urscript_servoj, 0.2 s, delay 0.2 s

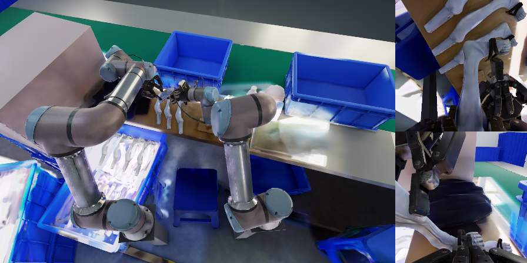R joints 101 -52 103 -194 -47 152, 652 143 163, 44 78 -44, 88 -48 2, 0. L joints 81 -66 82 -93 -133 -233, 588 167 232, -28 -65 -71, 80 -57 20, 36. Camera -180 22 1066, 53 -3 -85, -7 -100 -1
servoj([1.7652, -0.9049, 1.7891, -3.3920, -0.8214, 2.6611]) # right
rq_move(255) # right
servoj([1.4211, -1.1470, 1.4289, -1.6179, -2.3138, -4.0670]) # left
rq_move(149) # left

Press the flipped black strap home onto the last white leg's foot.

servoj([1.6654, -1.1077, 1.9326, -3.2732, -0.7437, 2.5715]) # right
rq_move(184) # right
servoj([1.4211, -1.1470, 1.4289, -1.6189, -2.3139, -4.0670]) # left
rq_move(197) # left
